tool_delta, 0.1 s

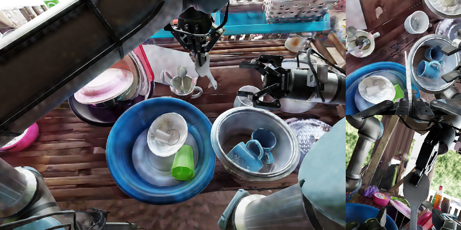R 163 446 338, -98 3 18, 16 -27 95, 74. L 57 401 365, 18 94 -30, 82 -31 -48, 4. Camera 768, -3 89 46, 100 3 0

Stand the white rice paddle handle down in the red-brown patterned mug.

R500500500500500500501 L545446538543479518496
